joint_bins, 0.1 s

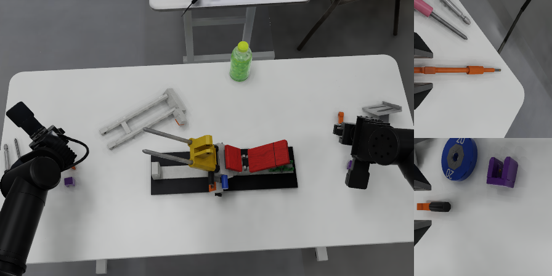R joints -51 -46 64 -62 87 -37 28, 571 -389 53, 50 -8 -86, 18 98 1, 37. L joints -38 35 -41 -55 89 18 51, 595 447 53, 47 43 -77, 68 -73 0, 32. Camera 154 25 1107, 37 -2 -93, -6 -100 0

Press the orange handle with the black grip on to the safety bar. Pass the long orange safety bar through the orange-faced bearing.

126 135 130 140 132 129 122 89 122 122 125 144 125 127 119 73
